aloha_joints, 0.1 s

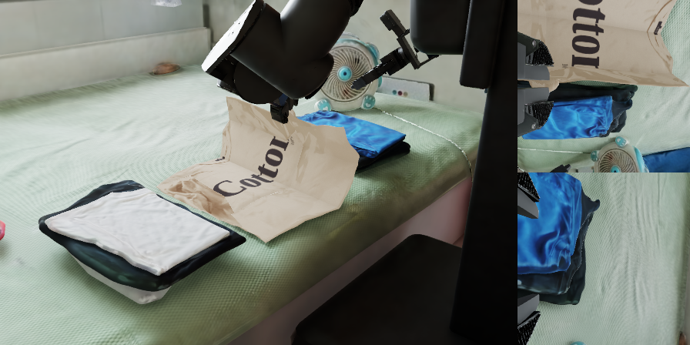R joints 29 -9 -24 -130 -1 40 35, 377 -340 175, 79 21 -58, 26 -96 0, 82. L joints 2 50 -28 -124 109 32 30, 321 39 194, 34 -68 -65, -3 -70 71, 9. Camera -411 969 527, 61 -69 -38, -75 -66 -1
[0.027, 0.873, -0.486, -2.163, 1.903, 0.557, 0.528, 0.11, 0.506, -0.161, -0.412, -2.264, -0.020, 0.699, 0.614, 1.00]

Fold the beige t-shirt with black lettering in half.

[0.035, 0.893, -0.475, -2.150, 1.901, 0.563, 0.488, 0.00, 0.506, -0.161, -0.412, -2.264, -0.020, 0.699, 0.614, 1.00]
